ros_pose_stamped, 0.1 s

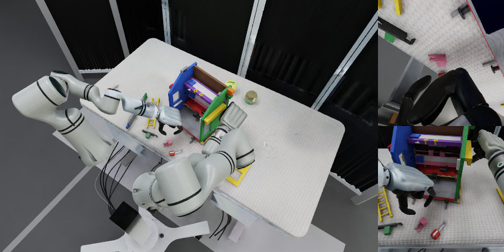R 477 -110 130, 45 70 -55, 85 -16 50, 18, tips -15 99 106, -32 116 132, -29 87 77, -41 86 60, -60 81 54. L 281 47 68, -40 -21 -89, 67 -73 -13, 32, tips 17 93 114, 42 119 139, 36 84 80, 48 85 63, 64 81 53. Camera -136 -338 976, 46 31 -83, 57 -82 0
right_pose: {position: {x: 0.4770, y: -0.1096, z: 0.1299}, orientation: {x: -0.600, y: -0.644, z: -0.466, w: 0.084}}
right_gripper: {position: 0.0176}
right_thumb: {thumb_x: -0.0148, thumb_y: 0.0987, thumb_z: 0.1059}
right_index: {index_x: -0.0320, index_y: 0.1160, index_z: 0.1325}
right_middle: {middle_x: -0.0286, middle_y: 0.0868, middle_z: 0.0774}
right_ring: {ring_x: -0.0409, ring_y: 0.0862, ring_z: 0.0600}
right_little: {little_x: -0.0598, little_y: 0.0808, little_z: 0.0542}
left_pose: {position: {x: 0.2807, y: 0.0474, z: 0.0680}, orientation: {x: 0.900, y: 0.367, z: -0.233, w: 0.022}}
left_gripper: {position: 0.0322}
left_thumb: {thumb_x: 0.0174, thumb_y: 0.0930, thumb_z: 0.1135}
left_index: {index_x: 0.0418, index_y: 0.1191, index_z: 0.1387}
left_middle: {middle_x: 0.0356, middle_y: 0.0845, middle_z: 0.0805}
left_ring: {ring_x: 0.0485, ring_y: 0.0852, ring_z: 0.0632}
left_little: {little_x: 0.0640, little_y: 0.0808, little_z: 0.0530}

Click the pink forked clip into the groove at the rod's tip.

right_gripper: {position: 0.0000}
right_thumb: {thumb_x: -0.0150, thumb_y: 0.0985, thumb_z: 0.1064}
right_index: {index_x: -0.0319, index_y: 0.1153, index_z: 0.1322}
right_middle: {middle_x: -0.0286, middle_y: 0.0868, middle_z: 0.0773}
left_pose: {position: {x: 0.2785, y: 0.0463, z: 0.0594}, orientation: {x: 0.887, y: 0.385, z: -0.251, w: 0.048}}
left_gripper: {position: 0.0382}
left_thumb: {thumb_x: 0.0172, thumb_y: 0.0933, thumb_z: 0.1130}
left_index: {index_x: 0.0418, index_y: 0.1184, index_z: 0.1385}
left_little: {little_x: 0.0641, little_y: 0.0808, little_z: 0.0531}
